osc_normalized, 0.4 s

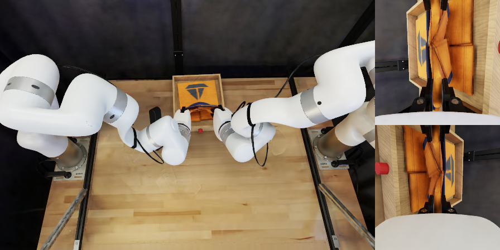R 143 -62 86, 80 19 -57, 58 0 81, 12. L 143 58 83, 80 -16 -58, -58 0 -81, 12. Camera -327 70 964, 43 -2 -90, -4 -100 0

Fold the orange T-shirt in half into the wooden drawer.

[-0.021, -0.001, -0.021, 0.000, 0.000, 0.000, 1.00, -0.019, 0.002, -0.018, 0.000, 0.000, 0.000, 1.00]
